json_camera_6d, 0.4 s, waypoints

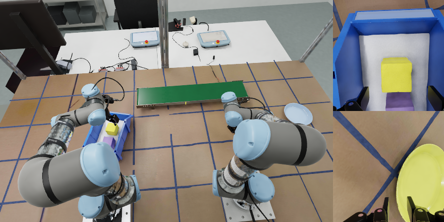R 465 162 1111, 44 75 50, 61 15 -78, 29. L -351 77 1087, 2 53 84, 98 13 -11, 88. Camera 1093, -2 -54 -84
{"right": {"position": [0.465, 0.162, 1.111], "rotation": [0.658, -0.643, 0.392, 0.613, 0.154, -0.775], "gripper": 0.029}, "left": {"position": [-0.351, 0.077, 1.087], "rotation": [0.172, -0.835, 0.523, 0.985, 0.134, -0.110], "gripper": 0.088}}

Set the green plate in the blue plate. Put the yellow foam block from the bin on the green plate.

{"right": {"position": [0.480, 0.193, 1.130], "rotation": [0.656, -0.645, 0.392, 0.613, 0.153, -0.775], "gripper": 0.026}, "left": {"position": [-0.349, 0.113, 1.142], "rotation": [0.173, -0.834, 0.524, 0.985, 0.134, -0.110], "gripper": 0.088}}
